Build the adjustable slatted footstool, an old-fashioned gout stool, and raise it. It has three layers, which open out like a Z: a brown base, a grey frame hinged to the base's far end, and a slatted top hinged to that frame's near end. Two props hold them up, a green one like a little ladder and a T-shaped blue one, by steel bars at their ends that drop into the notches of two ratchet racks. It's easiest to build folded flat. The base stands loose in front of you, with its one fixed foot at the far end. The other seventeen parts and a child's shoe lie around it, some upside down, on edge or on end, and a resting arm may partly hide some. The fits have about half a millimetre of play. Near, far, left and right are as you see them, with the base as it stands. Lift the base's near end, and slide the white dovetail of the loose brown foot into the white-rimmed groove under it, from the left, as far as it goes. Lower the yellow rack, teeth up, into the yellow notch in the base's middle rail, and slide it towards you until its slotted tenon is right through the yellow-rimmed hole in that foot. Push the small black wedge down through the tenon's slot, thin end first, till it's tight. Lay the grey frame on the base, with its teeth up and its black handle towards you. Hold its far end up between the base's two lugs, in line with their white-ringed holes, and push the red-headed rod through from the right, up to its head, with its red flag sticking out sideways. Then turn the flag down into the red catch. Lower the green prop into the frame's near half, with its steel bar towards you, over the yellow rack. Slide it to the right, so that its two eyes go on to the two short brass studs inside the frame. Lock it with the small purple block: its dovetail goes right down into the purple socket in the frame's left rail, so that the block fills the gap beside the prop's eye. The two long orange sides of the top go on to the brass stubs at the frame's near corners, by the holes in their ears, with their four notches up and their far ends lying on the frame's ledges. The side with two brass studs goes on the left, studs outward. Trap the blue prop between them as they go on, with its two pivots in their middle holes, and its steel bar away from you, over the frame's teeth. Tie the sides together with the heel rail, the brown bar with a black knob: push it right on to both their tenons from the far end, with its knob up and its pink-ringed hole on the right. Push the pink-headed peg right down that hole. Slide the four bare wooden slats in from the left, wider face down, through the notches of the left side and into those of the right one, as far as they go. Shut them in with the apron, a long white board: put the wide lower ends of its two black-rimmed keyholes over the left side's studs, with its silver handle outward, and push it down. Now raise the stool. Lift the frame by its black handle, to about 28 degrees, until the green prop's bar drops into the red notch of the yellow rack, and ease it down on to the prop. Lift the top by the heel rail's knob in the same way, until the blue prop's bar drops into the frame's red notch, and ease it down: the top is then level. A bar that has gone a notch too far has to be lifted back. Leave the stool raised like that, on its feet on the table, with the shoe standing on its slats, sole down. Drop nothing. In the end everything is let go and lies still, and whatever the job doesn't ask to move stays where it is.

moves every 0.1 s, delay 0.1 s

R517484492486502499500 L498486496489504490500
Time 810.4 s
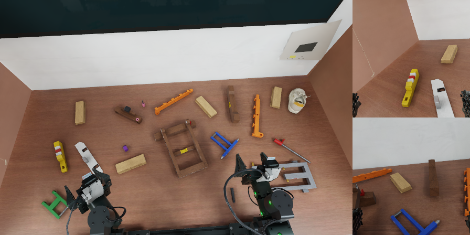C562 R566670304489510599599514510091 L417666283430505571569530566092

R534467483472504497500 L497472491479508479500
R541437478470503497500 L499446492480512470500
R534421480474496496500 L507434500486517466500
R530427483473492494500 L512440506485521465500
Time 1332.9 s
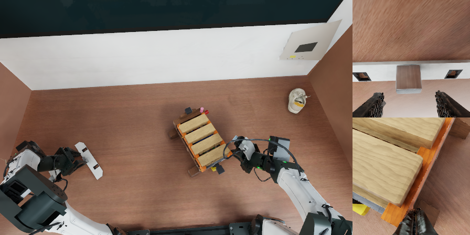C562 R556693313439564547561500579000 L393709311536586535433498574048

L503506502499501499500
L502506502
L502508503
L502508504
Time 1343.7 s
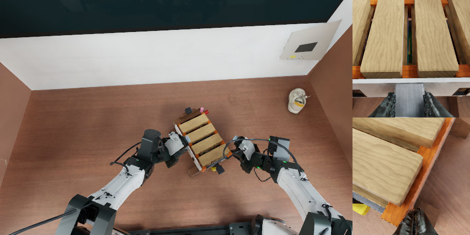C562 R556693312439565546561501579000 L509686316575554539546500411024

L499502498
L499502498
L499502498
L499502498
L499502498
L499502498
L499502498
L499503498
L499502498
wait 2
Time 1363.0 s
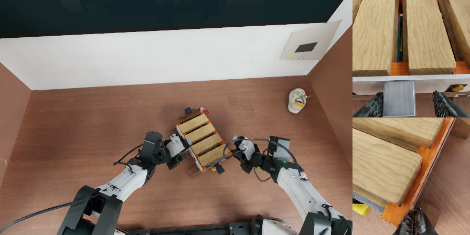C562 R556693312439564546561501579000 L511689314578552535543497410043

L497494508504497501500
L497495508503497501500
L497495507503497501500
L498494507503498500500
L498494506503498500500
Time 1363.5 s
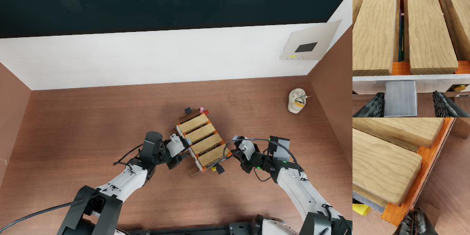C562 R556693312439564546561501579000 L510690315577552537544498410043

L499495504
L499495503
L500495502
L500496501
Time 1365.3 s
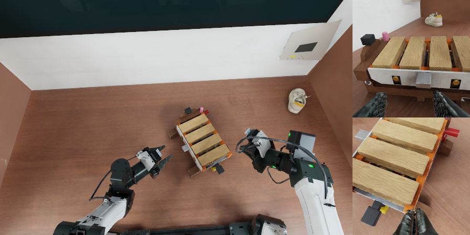C562 R556662306444563554568498573000 L492674308578515561561506421043

R480504459497527503500 L499513493493501499500
R487543462492530505500 L499514493493501500500
R499569476491529504500 L499512495495501500500
R507576487492529502500 L499508496
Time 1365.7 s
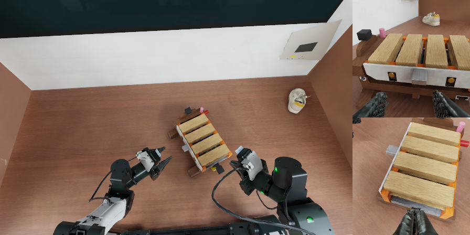C562 R543666290449559562576498565000 L491676307578517560560502420043

R511570503495525501500 L500505498
R510562513497520500500 L500502499
R512540513498516499500
R511525505496510498500
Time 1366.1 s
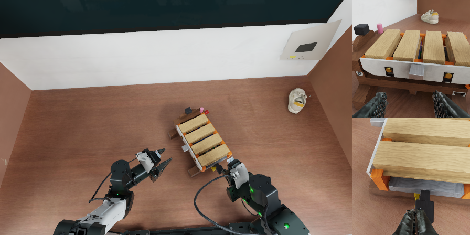C562 R543685291458561568585501552000 L491677306579517559560501420043

R508510503498507499500
R506506503499505499500
R506506503500505499500
R506506502500504499500
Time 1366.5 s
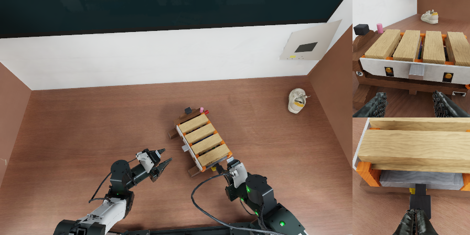C562 R544686291461561569587502549000 L491677306579517559560501420043

R504506501499503499500
R503504500
R501502501
R501502500
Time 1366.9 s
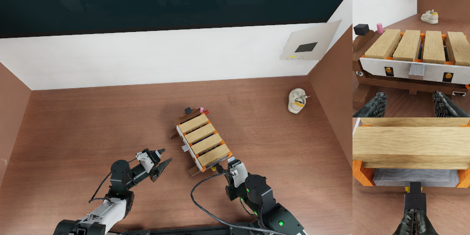C562 R545688292463562569589501546000 L491677306579517559560501420043

hold
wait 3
R500499500500500500540
R499499500500500500540
R499500500500499500535
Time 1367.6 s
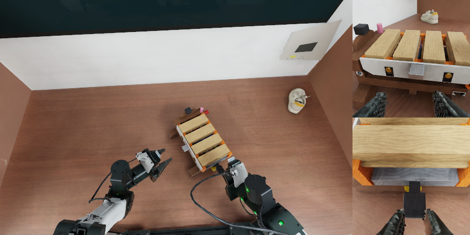C562 R545688292463562569589501546040 L491677306579517559560501420043

R500500500500500500513
R500500500500500500506
hold
hold
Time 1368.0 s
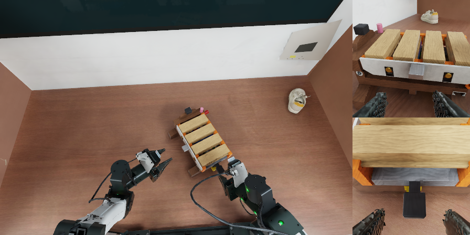C562 R545688292463562569589501546052 L491677306579517559560501420043

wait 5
R498506503498500499500
R497513506496500498500
R498513504496500498500
R499514503496500497500
R497511504497500498500
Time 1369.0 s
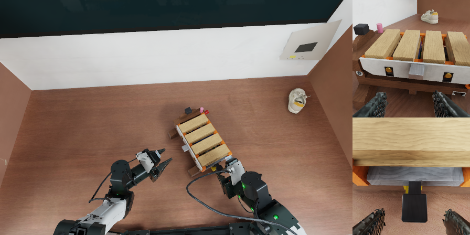C562 R544691293464565567589501546052 L491677306579517559560501420043

R498512505497500498500
R499509502497500498500
R499507502
R499506503499500499500
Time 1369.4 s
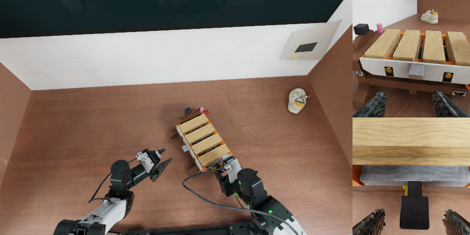C562 R544694295466568565589501546052 L491677306579517559560501420043

R499508503498500499500
R499509502497500498500
R498508503
R499505502
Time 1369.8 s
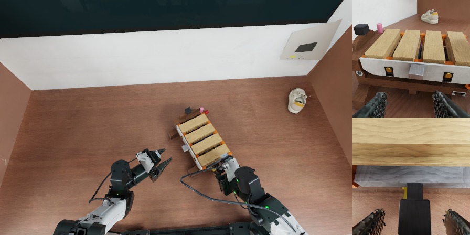C562 R543697296467570563589501546052 L491677306579517559560501420043

R500502501
hold
hold
hold
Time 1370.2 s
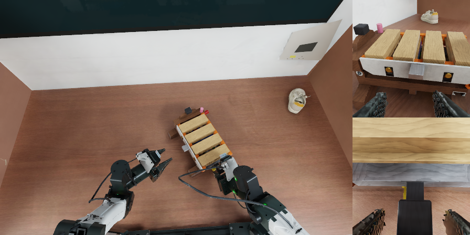C562 R543698296467571562589501546052 L491677306579517559560501420043

R500500500500500500460
R500500500500500500460
R500500500500500500469
R500500500500500500475
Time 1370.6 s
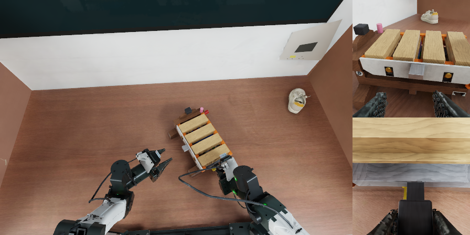C562 R543698296467571562589501546026 L491677306579517559560501420043

R500500500500500500475
R500500500500500500475
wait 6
R499487502498500499490
R498475504495500498490
R497461507492500496490
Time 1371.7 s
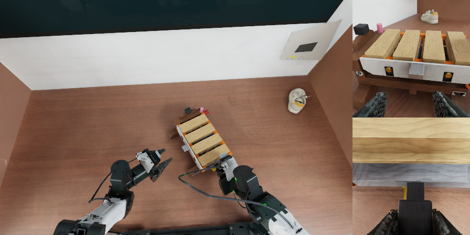C562 R543696296468574560589501546026 L491677306579517559560501420043

R496456508489500494490
R495454509488499494490
R495453511487500493490
R494453512487500493490
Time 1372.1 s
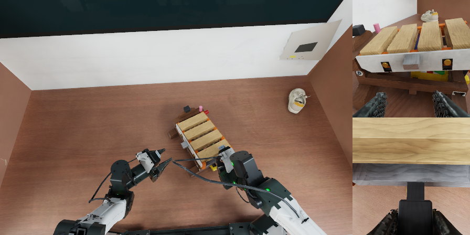C562 R542685296476586545589501546026 L491677306579517559560501420043

R493453514487500494490
R493454516488500494490
R492454518488500494490
R493466515494500497490
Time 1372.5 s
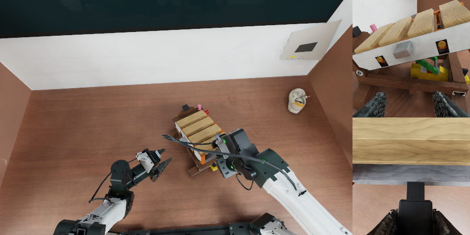C562 R541673299486596525589501546026 L491677306579517559560501420043

R495478511
R498486506
R498487506503499502490
R498487506503500502490
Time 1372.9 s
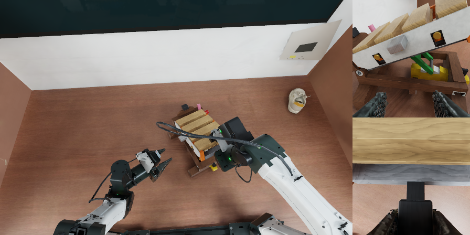C562 R540670300488597522589501546026 L491677306579517559560501420043

R498488506503500502490
R498489505503500502490
R498491504503500502490
R499494503
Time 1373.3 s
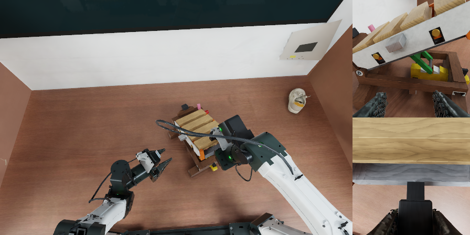C562 R540669301488597523589501546026 L491677306579517559560501420043

R499495502
R499496501
R499497501
hold
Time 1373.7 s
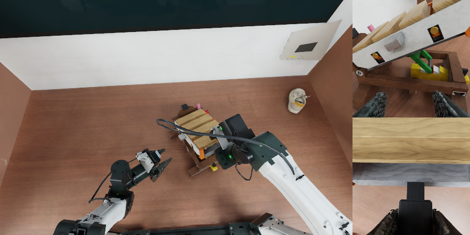C562 R540668302487596523589501546026 L491677306579517559560501420043

hold
R501503498503500502490
R501506497504500502490
R502508495503500502490
R503514492501500500490
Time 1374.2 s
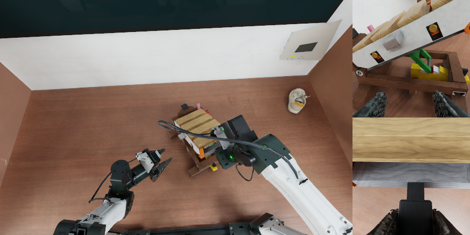C562 R539666302484594529589501546026 L491677306579517559560501420043

R504518491500500500490
R504518491
R504519491500500500490
R504519491500500500490
